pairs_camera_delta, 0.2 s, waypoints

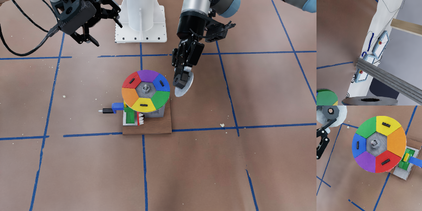R -144 -207 598, 41 30 86, -82 54 20, 86. L 65 -81 578, -20 98 3, 37 10 -92, 35. Camera 804, 4 -43 -90

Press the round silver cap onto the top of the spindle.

R: position x=+0 y=+0 z=+0 grip=+1 | L: position x=-25 y=-32 z=-48 rotation rx=+1.5 ry=-17.2 rz=+5.4 grip=-35
